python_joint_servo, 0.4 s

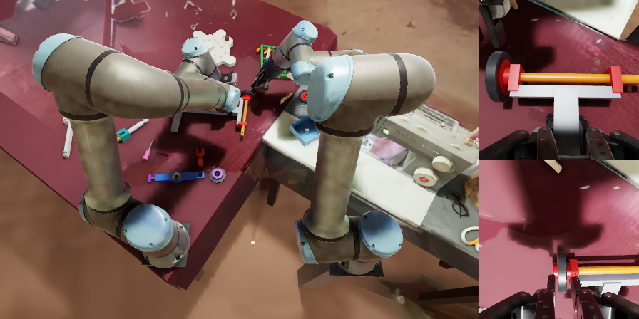R joints 95 -62 100 -132 -60 -77, 598 20 82, 1 50 -87, -100 9 3, 21. L joints 66 -68 114 -143 -109 -110, 524 117 40, -4 -34 -94, -100 8 2, 29. Camera -198 44 975, 47 3 -88, 3 -100 -1
right.servo_j([1.661, -1.086, 1.743, -2.312, -1.054, -1.352])
right.gripper.move(0.021)
left.servo_j([1.153, -1.183, 1.998, -2.500, -1.904, -1.921])
left.gripper.move(0.029)

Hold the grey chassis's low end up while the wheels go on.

right.servo_j([1.653, -1.109, 1.734, -2.276, -1.054, -1.361])
right.gripper.move(0.034)
left.gripper.move(0.000)
